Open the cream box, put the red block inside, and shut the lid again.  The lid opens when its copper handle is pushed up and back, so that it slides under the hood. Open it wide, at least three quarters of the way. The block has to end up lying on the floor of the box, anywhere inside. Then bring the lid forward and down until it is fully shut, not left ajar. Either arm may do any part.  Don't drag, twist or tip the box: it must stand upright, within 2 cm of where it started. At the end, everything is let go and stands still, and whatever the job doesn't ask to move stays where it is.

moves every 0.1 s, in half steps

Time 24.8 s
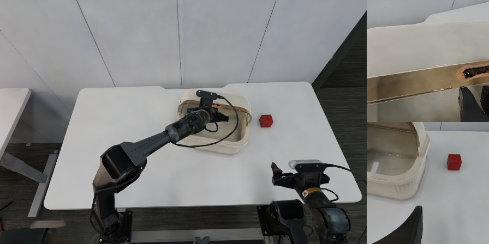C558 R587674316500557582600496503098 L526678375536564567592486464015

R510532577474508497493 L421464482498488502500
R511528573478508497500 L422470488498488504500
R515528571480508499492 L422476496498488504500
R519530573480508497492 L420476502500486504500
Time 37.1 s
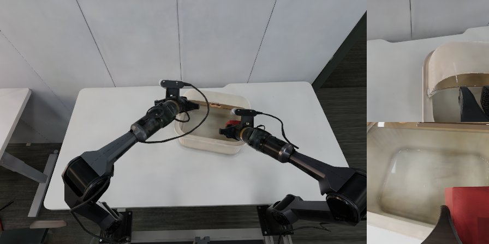C558 R546690361485576563599517504050 L495664378523563575597488480015

R448528544516510499490
R467540557518514493490
R486536545514514493490
R494548536510512492490
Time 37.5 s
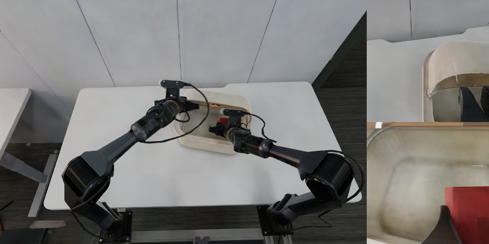C558 R540695368489571569599515500050 L495664378523563575597488480015

R499562528504512492490
R501564522502512494490
R507564524494512492490
R511564529488510491490
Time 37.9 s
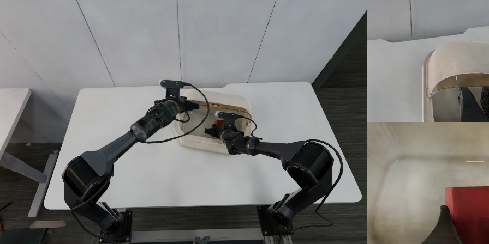C558 R537707372494572569599512496050 L495664378523563575597488480015

R516564535482508489490
R520564537480508491490
R520568539476506491490
R518570539476502493490
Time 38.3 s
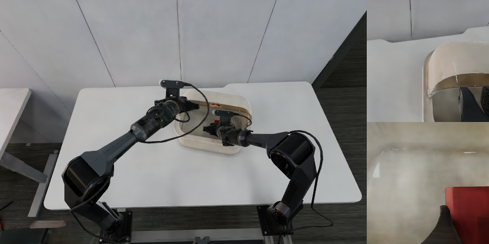C558 R537718378498579561599508493050 L495664378523563575597488480015

R517556531480500495490
R507546524482488495490
R497538520482478495490
R495530516486478495490
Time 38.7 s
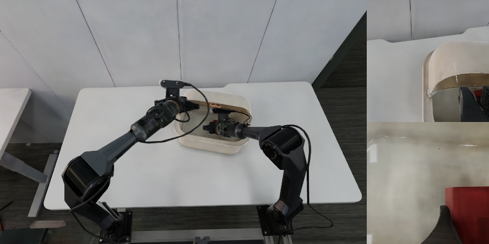C558 R537725383496585553600506498050 L495664378523563575597488480015

R500530506486482493490
R508530498486486491490
R512528495488488491490
R514524493488492491490
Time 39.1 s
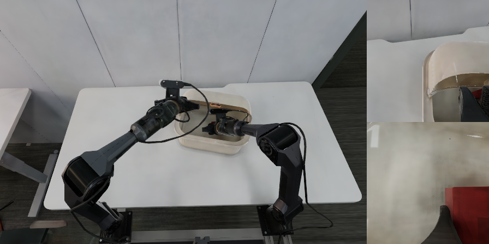C558 R536729383493588547600503508050 L495664378523563575597488480015

R512516495492496494490
R512516497492498496490
R514518495492500494490
R516520495490498494490
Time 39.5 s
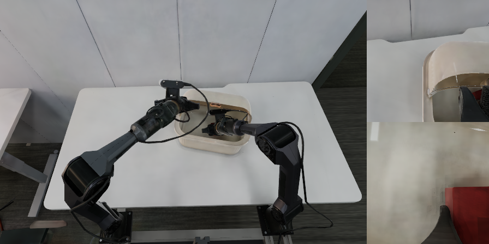C558 R536732383493590543599502512050 L495664378523563575597488480015

R516518495492500494490
R516512495492502496490
R516508495494502496490
R516506495496502496490
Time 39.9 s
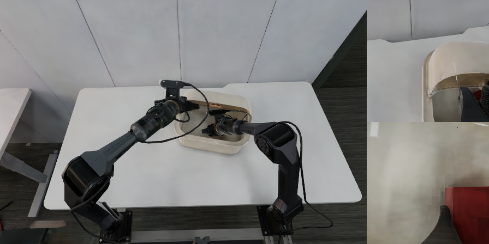C558 R536733383493591542599502514050 L495664378523563575597488480015

R516504495496504496490
R516504495496504496490
R516504495496504496490
R514504497
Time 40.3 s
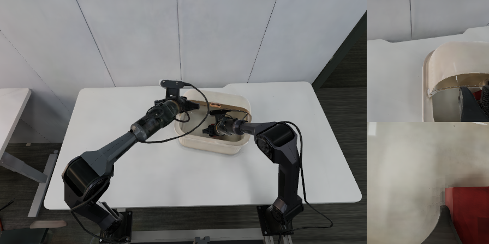C558 R537734383494591541599501513050 L495664378523563575597488480015

R508504496
R504502496
hold
hold
hold
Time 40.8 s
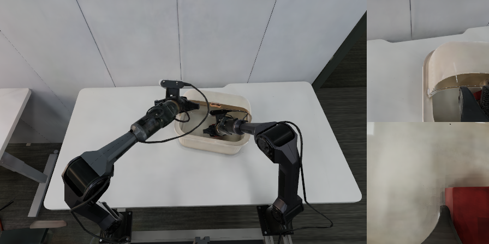C558 R538734383495591540599500512050 L495664378523563575597488480015

R500500498500500500517
R500500498500500500517
R500502498500500500513
hold
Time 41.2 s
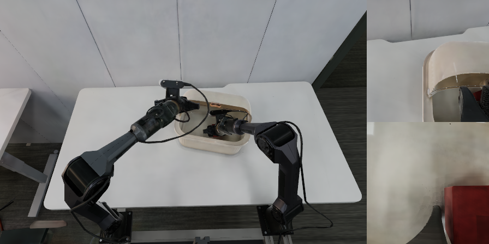C558 R538734382495591540599500512065 L495664378523563575597488480015

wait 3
R500482508510510504500
R499466514520522509500
R500446510528532509500
R496430504534534508500
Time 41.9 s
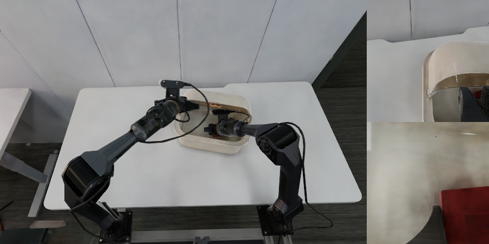C558 R539730383498587549600502500065 L495664378523563575597488480015

R499422484532528503500
R506420466530524499500
R507442470520516497500
R507446470518510499500
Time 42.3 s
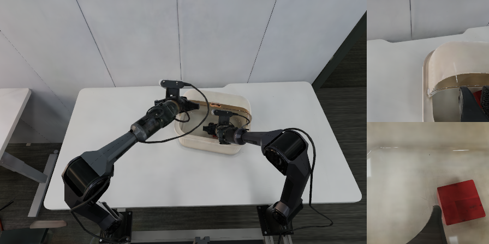C558 R539719379504579561599504489065 L495664378523563575597488480015

R507444468518506499500
R506432460520500503500
R502422460522496505500
R512418461520494507500
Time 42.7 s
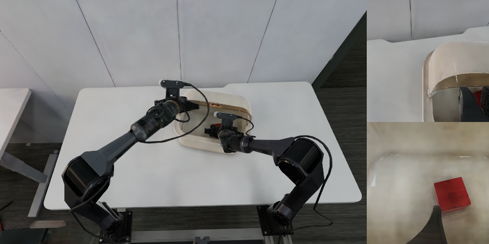C558 R539709372502573568599507490065 L495664378523563575597488480015

R522418463518492507500
R530422463514492507500
R548438468508496504500
R563452473
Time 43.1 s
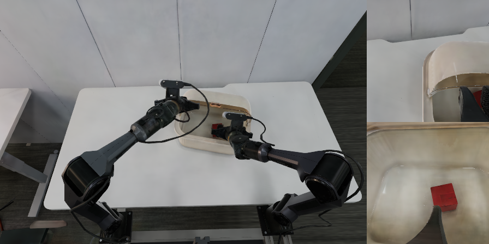C558 R545696366496568573599512494065 L495664378523563574597488481015

R575464475498502500500
R557478485
R557484489498508498500 L518500501498500504500
R567484489500512498500 L536498502
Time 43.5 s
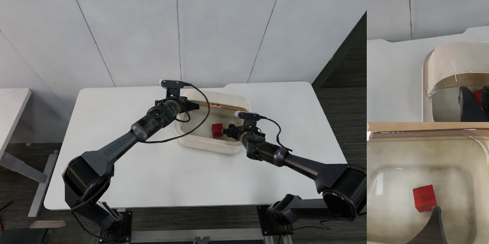C558 R556692364499568573599512491065 L496664378523563574597488480015

R581482488500518498500 L550498504498502506500
R562486491500514498500 L538502506498502506500
R564486493500516498500 L544504508498500508500
R574486495500520496500 L554502509500498510500
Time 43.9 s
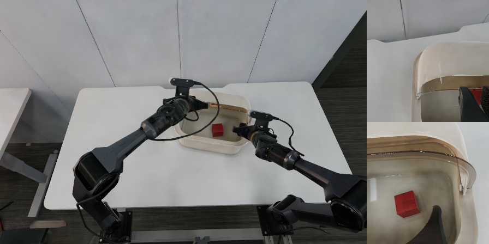C558 R567690363505568573598512482065 L504663378522565573597491479015

R588484494500524496500 L568502507500498510500
R566490495500518496500 L550504506500498508500
R566486493500520496500 L548506508500498508500
R570482493502522496500 L550508508500498508500
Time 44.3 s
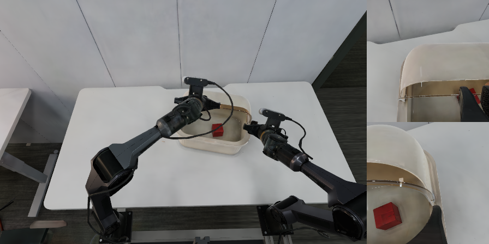C558 R578688362515567573595510471065 L514663378519566572598495479015

R576478494502524496500 L556508509502498508500
R566480495502520496500 L548510506502498508500
R540486496502512498500 L542512508502496506500
R518490499 L534512510502496506500
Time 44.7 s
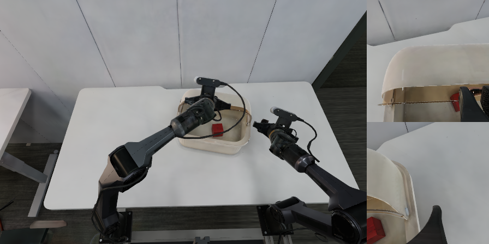C558 R588686361523566571592509462065 L522665378517567573598498479015

R506492500 L530512509502496506500
R504494500 L524510509504498504500
R504494500 L520508507
R502494500 L518508507504498504500
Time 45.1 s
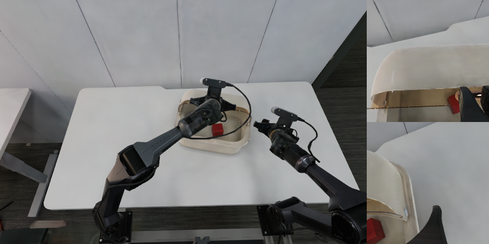C558 R588685361523566571592510461065 L526666379516566573598500479015

R502494502 L516506509
R502496502 L516508507
R500496502 L516506507
L510504506
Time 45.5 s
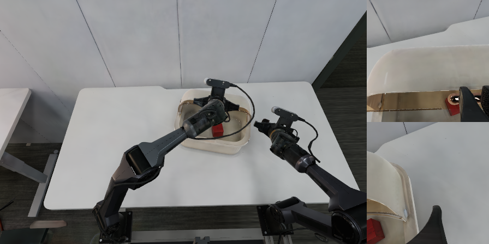C558 R588685361523566571592509461065 L529667379515566573598500480015

L504504506
L500502506
L500502506
L500504506
L500504504
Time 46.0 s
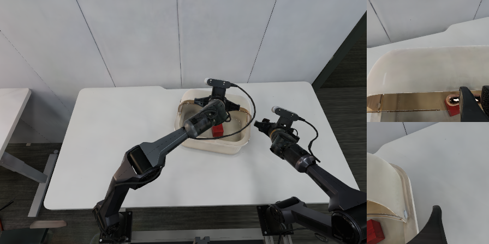C558 R588685361524566572592510461065 L530667380515566574598501480015

L500502504
hold
hold
hold
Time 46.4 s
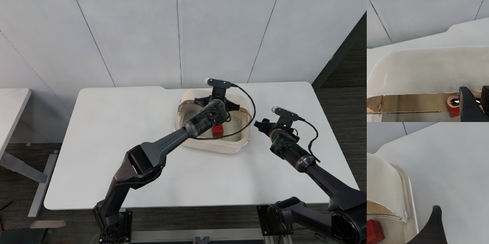C558 R588685361524566572592509461065 L529668380514566574598502480015

hold
L503504514
L507508528
L506512542
L504516544
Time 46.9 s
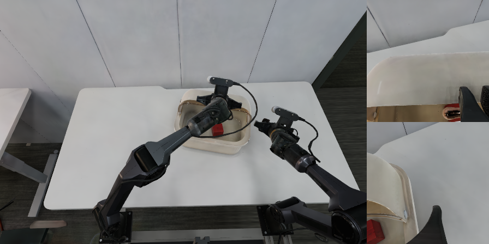C558 R588685361524566572592509461065 L532668384515565575598502480015

L500516540
L499520528
L497520518
L497520514
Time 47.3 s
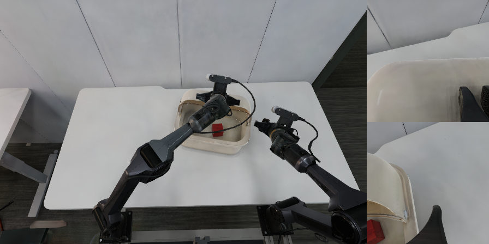C558 R588685361524566572592509461065 L531671389513565575598503481015

L500516510
L502516506
L502518504
L500520504
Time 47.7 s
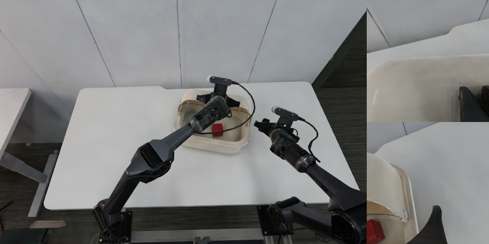C558 R588685361524566572592509461065 L532674389513566574598503480015

L498514504
L496512504
L494510504
L494510504
